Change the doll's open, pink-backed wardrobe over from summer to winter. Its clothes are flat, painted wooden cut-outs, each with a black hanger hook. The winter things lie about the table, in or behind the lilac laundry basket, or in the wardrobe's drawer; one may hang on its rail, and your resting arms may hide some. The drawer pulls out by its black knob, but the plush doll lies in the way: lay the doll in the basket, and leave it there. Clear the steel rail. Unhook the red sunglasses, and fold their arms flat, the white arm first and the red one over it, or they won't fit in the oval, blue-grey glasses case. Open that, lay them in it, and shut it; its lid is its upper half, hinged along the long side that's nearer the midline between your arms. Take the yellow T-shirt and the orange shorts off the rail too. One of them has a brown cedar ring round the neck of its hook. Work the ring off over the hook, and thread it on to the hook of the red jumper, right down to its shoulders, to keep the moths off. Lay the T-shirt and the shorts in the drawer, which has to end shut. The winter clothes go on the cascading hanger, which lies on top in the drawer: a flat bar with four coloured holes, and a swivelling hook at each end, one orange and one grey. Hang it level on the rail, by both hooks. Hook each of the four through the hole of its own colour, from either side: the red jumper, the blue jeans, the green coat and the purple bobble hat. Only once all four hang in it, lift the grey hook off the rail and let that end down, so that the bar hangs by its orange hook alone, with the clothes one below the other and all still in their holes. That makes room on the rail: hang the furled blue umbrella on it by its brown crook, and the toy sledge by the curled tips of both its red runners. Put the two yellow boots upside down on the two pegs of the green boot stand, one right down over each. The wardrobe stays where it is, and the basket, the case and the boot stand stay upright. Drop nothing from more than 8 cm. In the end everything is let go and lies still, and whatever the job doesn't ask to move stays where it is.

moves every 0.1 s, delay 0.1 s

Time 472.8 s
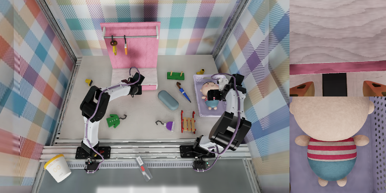C560 R611704366514590542599488494093 L479729392500587549600500500044

L499502506
L499501504
L498501503
L498502502
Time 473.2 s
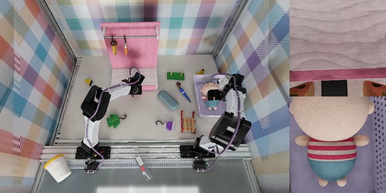C560 R611704366514590542599488494093 L479729393500587549600500500044

L498502502
L498502502
L498502502
L498502502
L498502502
L499501502
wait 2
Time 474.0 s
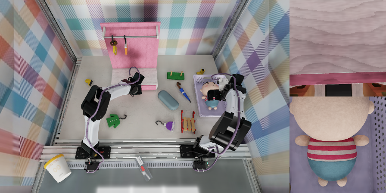C560 R611704366514590542599488494093 L479730393500588548600500501044

L500499500500500500460
L500500500500500500460
L500500500500500500478
L502499500500500499484
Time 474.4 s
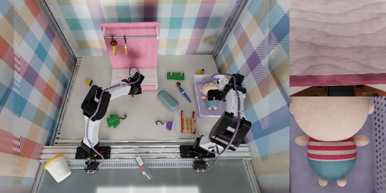C560 R611704366514590542599488494093 L478730393499587549600501501018

L502499500500500499484
L502499500500500499484
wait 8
L502500486
L502500473
L501500460
L500501450
L500501448
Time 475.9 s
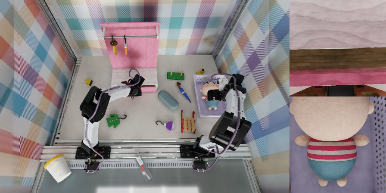C560 R611704366514590542599488494093 L479729388499587549600501501018

L500501448
L500500461
L499500464
L500500466
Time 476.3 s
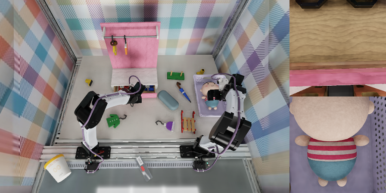C560 R611704366514590542599488494093 L479729376499587549600501501018

L500501463
L499500470
L499500473
L499500475
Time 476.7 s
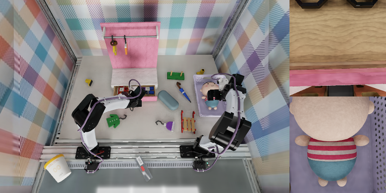C560 R611704366514590542599488494093 L479729370499587549600501501018

L499500474
L500500476
L499500477
L499500477
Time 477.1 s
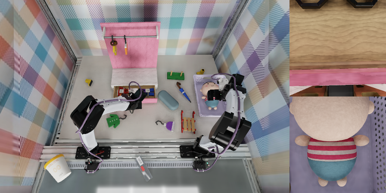C560 R611704366514590542599488494093 L479729366498587549600501501018

L499500476
L499500478
L499500481
L499500484
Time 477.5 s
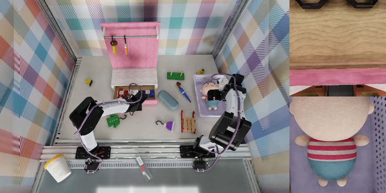C560 R611704366514590542599488494093 L479729364498587549600501502018

L499500485
L499500486
L499500486
L499500485
L499500485
L499500486
L499500483
L500500480
L500500477
L500500477
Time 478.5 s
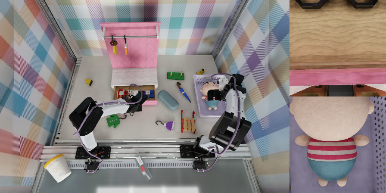C560 R611704366514590542599488494093 L479729362498587549600501502018

L499500480
L499500483
L499500485
L499500486
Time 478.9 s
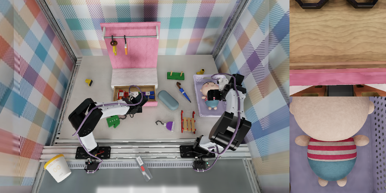C560 R611704366514590542599488494093 L479729360498587549600501502018

L499500486
L499500486
L499500486
L499500486
L499500486499500499516
L499500486499500499516
L499500486499500499513
L495500489
L492500491
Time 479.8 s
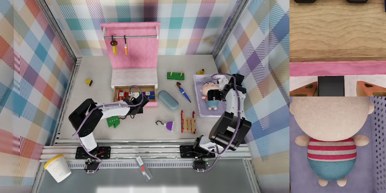C560 R611704366514590542599488494093 L481730359500587549600499502032

L492500491
L492499492
L492500492
L492500492
L492500491
L492492488501502500500
L492485484503503499500
L491467479508506495500
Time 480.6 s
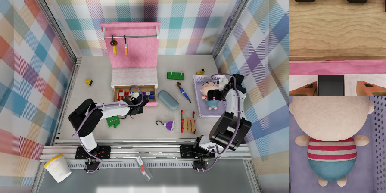C560 R611704366514590542599488494093 L481729358501587549600498502032

L490451476513507492500
L483441492518506494500
L478439510523503499500
L471445523525501505500
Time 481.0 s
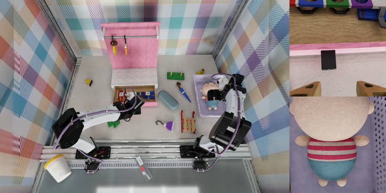C560 R611704366514590542599488494093 L481710355515578561599485496032

L467448529527499508500
L465444532528498508506
L467440532530499507506
L468438532530499507500
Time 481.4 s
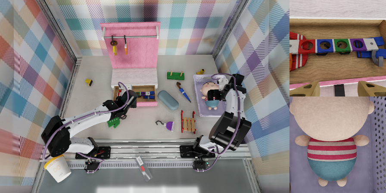C560 R611704366514590542599488494093 L473694365512562578599488494037

L470437532531499507500
L471436531531498507500
L472435530531498506500
L473433529531498505500
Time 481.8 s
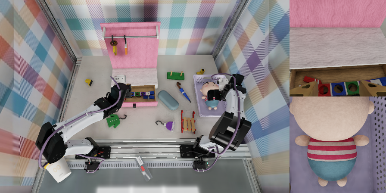C560 R611704366514590542599488494093 L466677376509540591600493493037

L474430528532499505500
L476427528532500504500
L479424528533501503500
L488439525526501503500
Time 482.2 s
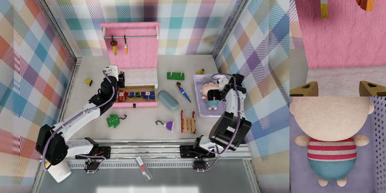C560 R611704366514590542599488494093 L456662387504516599600497497037

L497454521519501503500
L503469515512502503500
L501477511509501502500
L499480509507500501500
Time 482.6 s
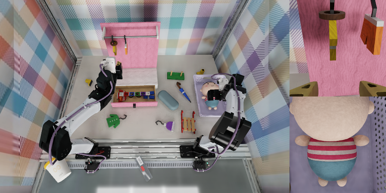C560 R611704366514590542599488494093 L456654394503506600600499497037

L498482507507500501500
L498483507507500501500
L498484507506500501500
L498483507506500502500
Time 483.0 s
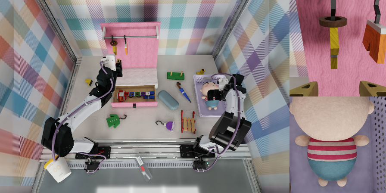C560 R611704366514590542599488494093 L455654397503505600600499498037

L499483504506500501500
L499485500506500501500
L499486499506500501500
L499487498506500501500
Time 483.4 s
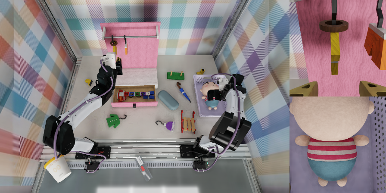C560 R611704366514590542599488494093 L456653399502505600600499498037

L499487498506500501500
L499487498505500502500
L499488498505500502500
L499488498505500502500
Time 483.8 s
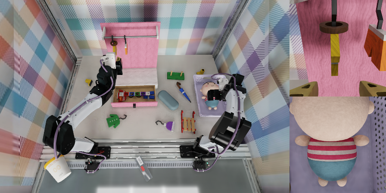C560 R611704366514590542599488494093 L456652399502504600600499498037

L499488498505500501500
L499488498505500501500
L499488498505500501500
L499488498505500501500
L499488498505500501500
L499489498504500501500
L499492498503500501500
L499494498
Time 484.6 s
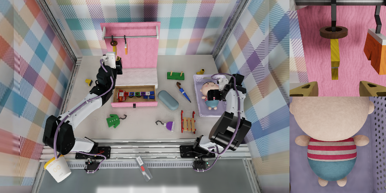C560 R611704366514590542599488494093 L456651399502502600600500498037

L499495498
L499495498
L499496498
L499496498
L499496498
L499496498
L499496498
L499496498
L499496498
L499496498
L499496509501499500500
L499496518501498500500
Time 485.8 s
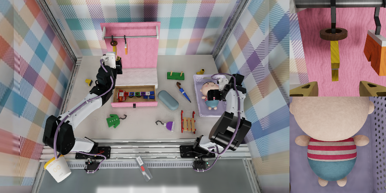C560 R611704366514590542599488494093 L455650399502501600600501498037

L499497523500497500500
L500504523
L501508519498498501500
L500508513
